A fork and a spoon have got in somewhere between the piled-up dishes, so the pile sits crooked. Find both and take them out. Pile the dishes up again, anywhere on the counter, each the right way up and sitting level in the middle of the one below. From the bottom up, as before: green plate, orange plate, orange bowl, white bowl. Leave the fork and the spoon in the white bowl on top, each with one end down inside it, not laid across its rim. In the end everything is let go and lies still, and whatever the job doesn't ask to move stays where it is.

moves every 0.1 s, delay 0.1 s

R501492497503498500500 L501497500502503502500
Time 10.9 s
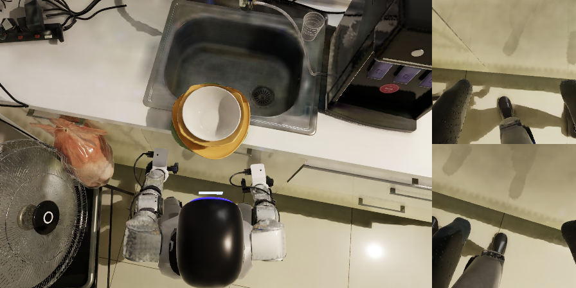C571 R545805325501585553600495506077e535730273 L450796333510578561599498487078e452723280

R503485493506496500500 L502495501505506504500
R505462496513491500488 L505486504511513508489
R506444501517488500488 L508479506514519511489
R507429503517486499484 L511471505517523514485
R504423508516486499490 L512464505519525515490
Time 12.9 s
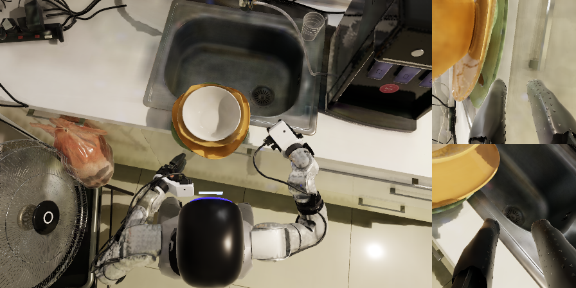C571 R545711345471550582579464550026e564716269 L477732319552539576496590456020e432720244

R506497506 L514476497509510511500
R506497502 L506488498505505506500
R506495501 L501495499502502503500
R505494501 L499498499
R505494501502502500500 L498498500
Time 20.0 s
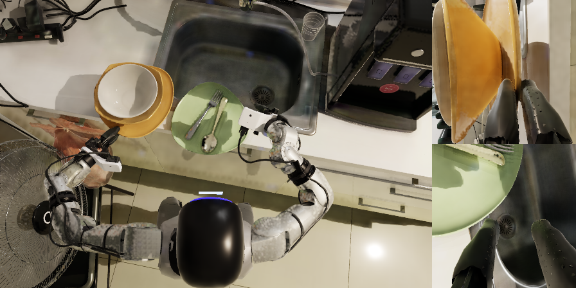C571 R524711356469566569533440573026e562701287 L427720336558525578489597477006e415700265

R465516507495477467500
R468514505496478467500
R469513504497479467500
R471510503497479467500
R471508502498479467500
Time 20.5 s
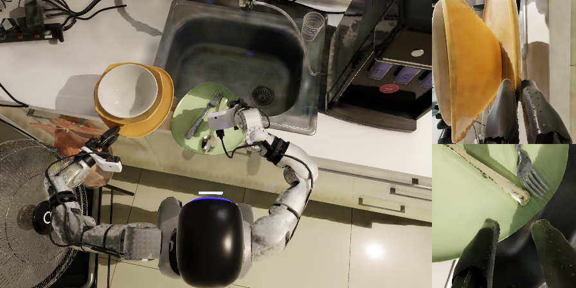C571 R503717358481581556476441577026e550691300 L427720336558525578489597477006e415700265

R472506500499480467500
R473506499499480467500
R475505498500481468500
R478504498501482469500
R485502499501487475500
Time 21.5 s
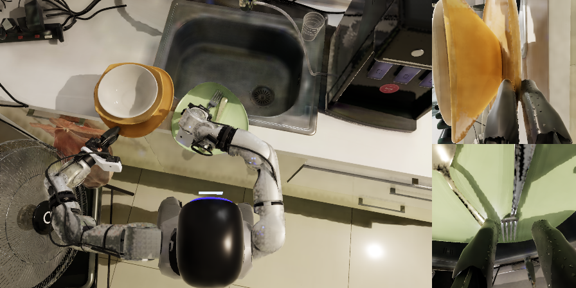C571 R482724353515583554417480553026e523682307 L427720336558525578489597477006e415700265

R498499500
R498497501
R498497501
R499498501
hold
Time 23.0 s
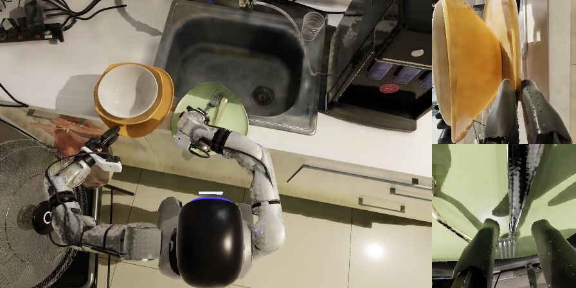C571 R480732354514583554418480554023e520685306 L427720336558525578489597477006e415700265

R502503501500499499481
R501503501500499499489
R501502500500499499493
R501502500500500500493
R501497499500500500493
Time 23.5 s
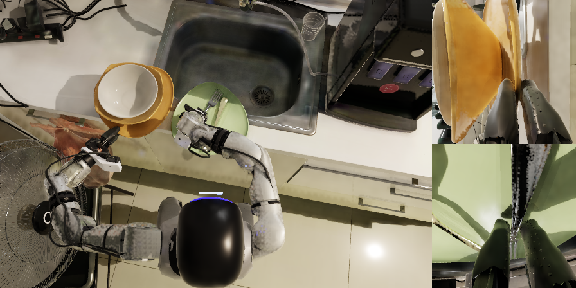C571 R480732354514583554418480553008e520685306 L427720336558525578489597477006e415700265

R501492499
R499479498501499501493
R496467497502498503493
R492454494503496507493e513470499
R488447491503494511493e516467497 L501500500
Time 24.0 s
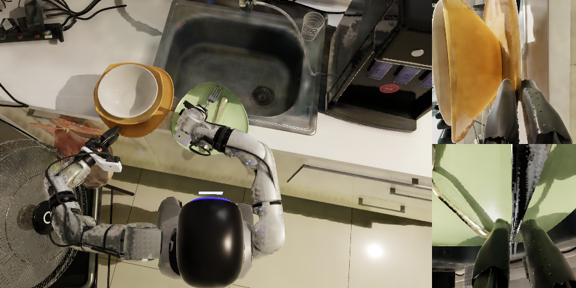C571 R480724354512581557417477551008e522681306 L427720336558525578489597477006e415700265

R484445489504492514493 L504500498500502500495
R481446487504490517493 L507501497
R473453486502488517493 L512502495500504499495
R467460485501486516493 L516502495500506499495
R457475482497484515493 L520501494501507499495
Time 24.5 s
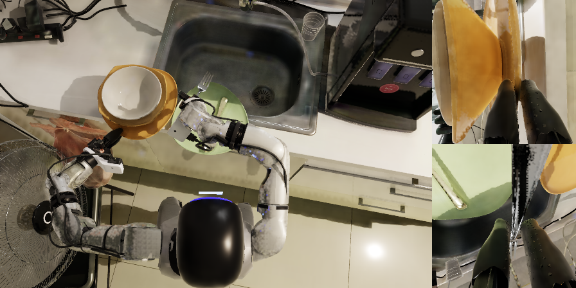C571 R473700350489578562418457539008e528670305 L430721335560526576487597477006e415700264

R453484481494483514493 L524502492500508499495
R452491482493484513493 L526503491500509499495
R456492484493485511493 L525503493500509499495
R467493488495489509493 L522503493500507498495
R477493491496492507493 L520505493499507499495
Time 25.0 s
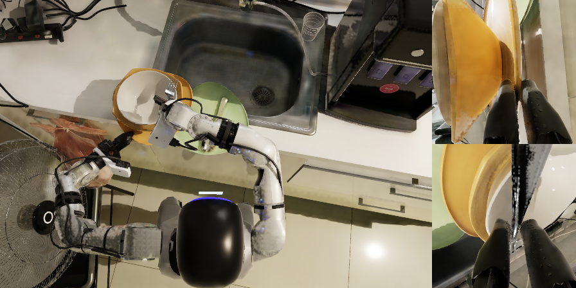C571 R457694341464578551419447525008e523669304 L438721333568525569485597480006e416701263

R489495496497496505493 L515503495500505499495
R494496497498498503493 L511503496500504499495
R498497499 L507502498
R498498499 L505501498
R498498499 L504501499
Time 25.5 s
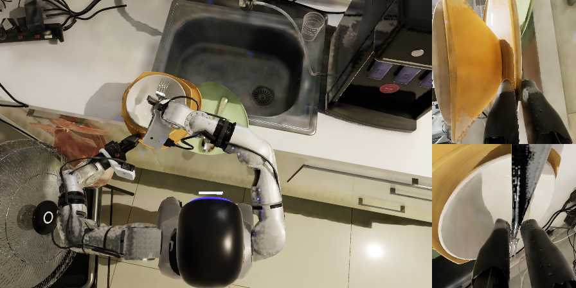C571 R452693339457578546420444521008e520670304 L443722331573526564483597480006e416702263

R498498498 L503500500
R499498499 L503501500
L502501500
hold
hold
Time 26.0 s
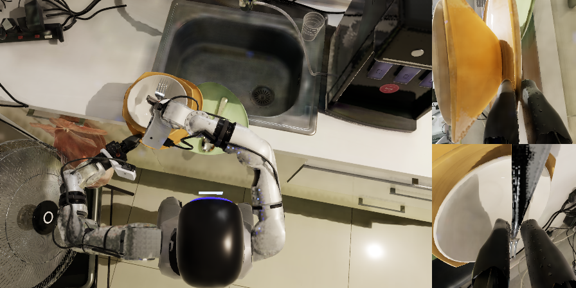C571 R452692339456578545421443522008e520670304 L443722331573525564484597481006e416702263

hold
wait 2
R498505499498499500493
R495509498495498499493
R491519497489496499493
R489528496485494499493
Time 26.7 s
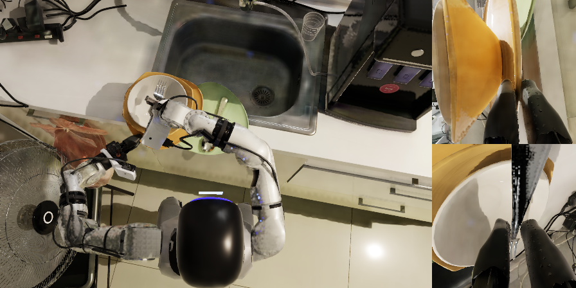C571 R450693338455579542420444521008e518670304 L444722331573524564485597481006e416702263

R492529497486495499493
R496525499490497499493
R499518500494499500493
R500513500
R501508499499500499505
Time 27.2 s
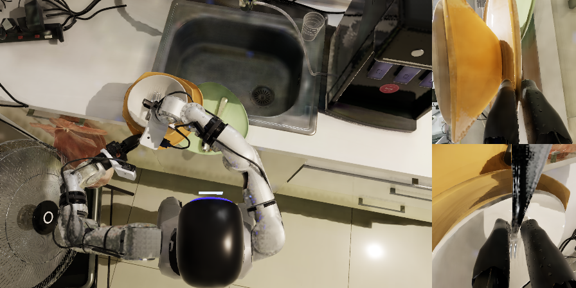C571 R447702338453584527419447525008e512675303 L444722331573524564485597481006e416702263

R501506499
R501505499
R501505500
R501505500
R501505499500500499514
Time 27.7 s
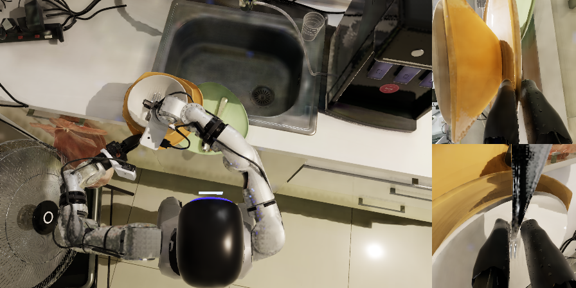C571 R447703338453584527419447525008e512675303 L444722331573524564485597481006e416702263

R501504500500500499509
R501502500500500500505
hold
hold
hold
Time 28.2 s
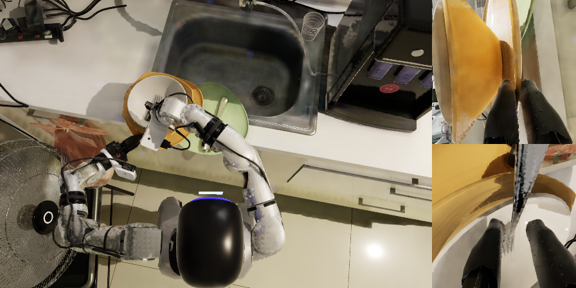C571 R447704338454585527419448525017e512675303 L444722331573525564485597480006e416702263

R501500501500500500511
R501500500500500500511
R500500500500500500507
hold
hold
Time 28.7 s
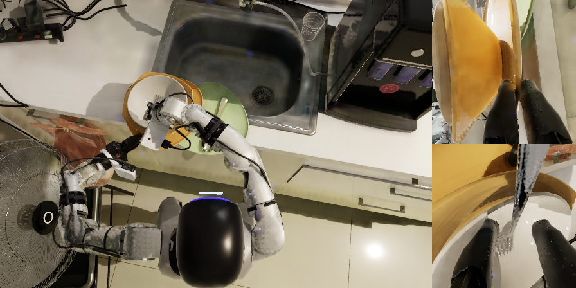C571 R448704338454585527419448526027e512675303 L444722331573525564485597480006e416702263

hold
hold
hold
hold
hold
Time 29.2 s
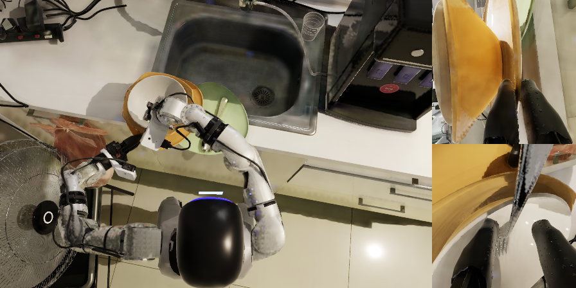C571 R447704338454585527419448525027e512675303 L444722331573525564485597480006e416702263

hold
R503495500
R506491500
R517481501500500499500
R524473501500500498500
R540474503500501495500
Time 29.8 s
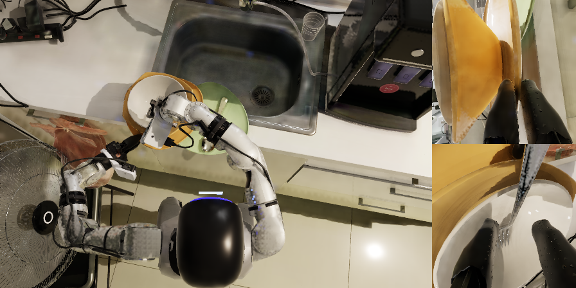C571 R451700339456585528418449526027e516674304 L444722331573525564485597480006e416702263

R550481504500501492500
R560497507500501489500
R561511507500501487500
R558530508500501485500
R555541510500502484500
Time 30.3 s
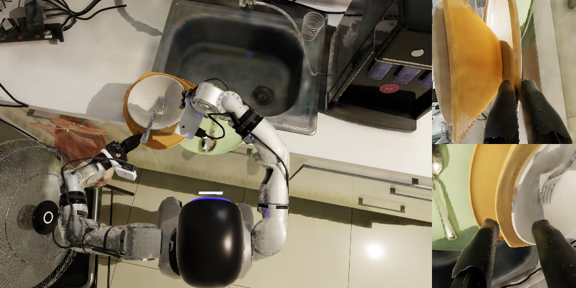C571 R475698344469590530413460530027e530671305 L444722331573525564485597480006e416702263

R545550509501502485500
R539552510501502486500
R527542507502501489500e507511500
R519530507502501492500
R511515504501501495500
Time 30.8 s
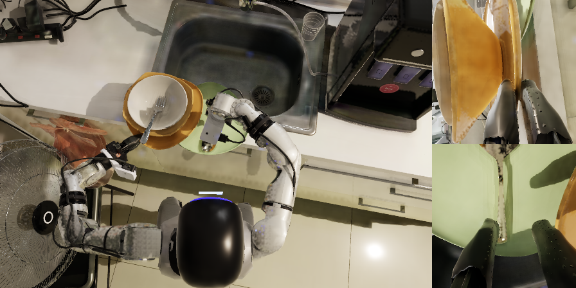C571 R491719347487595530408477533027e537678305 L444722331573525564485597480006e416702263

R504506502
hold
hold
hold
R497505498
R494510494501499501500
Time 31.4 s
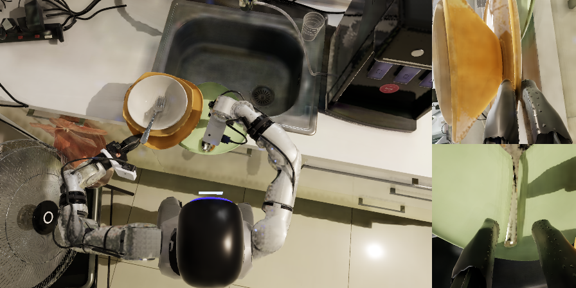C571 R493723348491595530408481533027e538679306 L444722331573524564485597480006e416702263

R493516494
R493518495
R496516499
R496514499
R497508500501499500491
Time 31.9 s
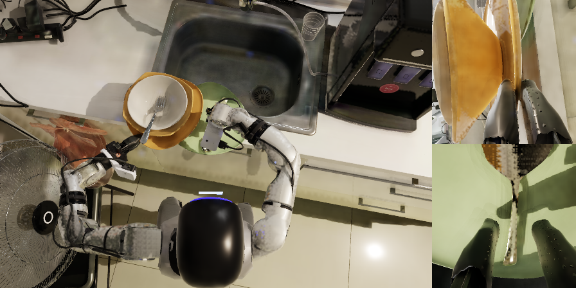C571 R491730346491595531408480533027e538682306 L444722331573524564485597480006e416702263

R499504500500499500491
R499501500500499500484
R499501500500499500488
R499501500500500500486
R499501500500500500492
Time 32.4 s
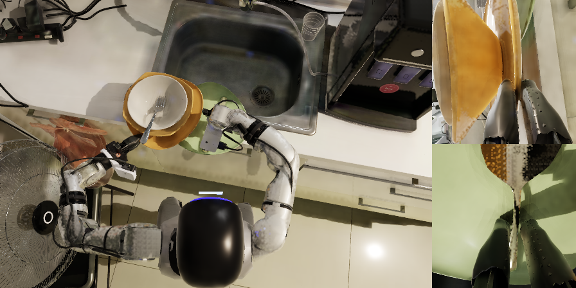C571 R491732346490595531407480531007e537683306 L444722331573524564485597480006e416702263

R500501500500500500495
R500501500500500500495
R501496500500500500495
R502491499
R509479500501500499495 L501500500
R515468501503499500495
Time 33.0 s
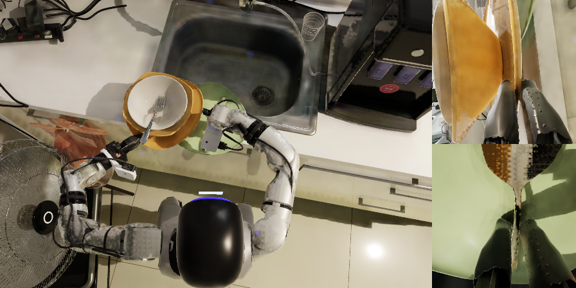C571 R492731346492595531407481531006e538682305 L444722331573524564485597480006e416702263

R525460502504498500495 L507500499
R532458502505496499495 L512501498499499501495
R540457503506495498495 L521501497
R543458503507494498495 L527499497500498500495
R541461503507494498495 L535498497
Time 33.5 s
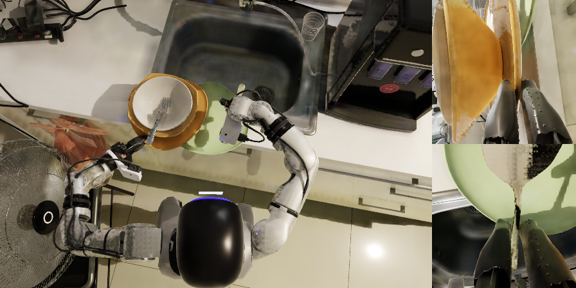C571 R506715348494592539406482528006e547674301 L448723330572526564484597479006e417704261

R539463504507495498495 L540498496500498500495
R529471504506496499495 L543499495500498501495
R522479503504498499495 L544500494499498502495
R511488502 L545503493499498502495
R505492501 L545505492499499503495
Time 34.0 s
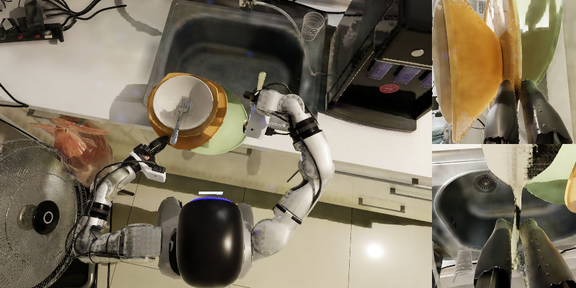C571 R520704349494589545404483521006e553669297 L465721329570524567487597479006e421711256

R502495501 L540505492500499503495
R501496501 L535504492500500504495
R501496501 L527503494500500503495
R500495501 L521501495
R500496500 L514501495
